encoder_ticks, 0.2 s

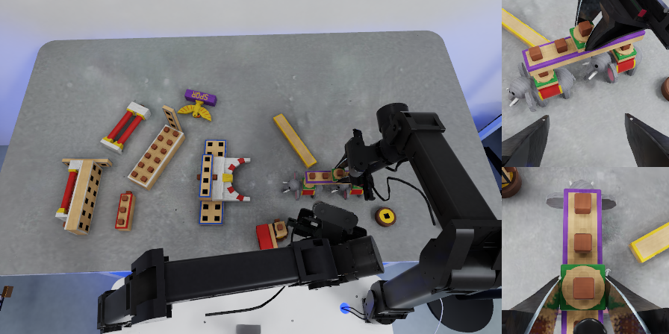R joints 0 95 77 -70 -30 -92, 304 -228 122, 0 50 -87, 100 1 0, 31. L joints -79 122 110 -48 -41 -49, 189 -183 157, 68 -26 -68, -36 -93 0, 61. Camera 5 -8 847, 41 0 -91, -1 -100 0
2043,3131,2922,1246,1710,1002,31,1145,3442,3296,1501,1584,1485,61

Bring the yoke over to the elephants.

2052,3129,2918,1254,1725,1018,0,1145,3442,3296,1501,1584,1485,61
